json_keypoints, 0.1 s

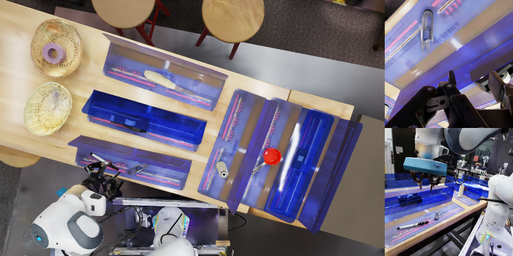R 342 188 174, 22 -28 -93, 83 55 3, 47. Camera 650 -110 1101, -16 0 -99, 0 -100 0
{"arm": {"points": [315.9, 222.1, 286.1, 314.6, 169.9, 173.0, 370.1, 206.6, 175.0]}}

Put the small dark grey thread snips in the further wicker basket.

{"arm": {"points": [288.4, 206.8, 252.1, 280.2, 156.6, 138.6, 338.8, 186.9, 140.1]}}
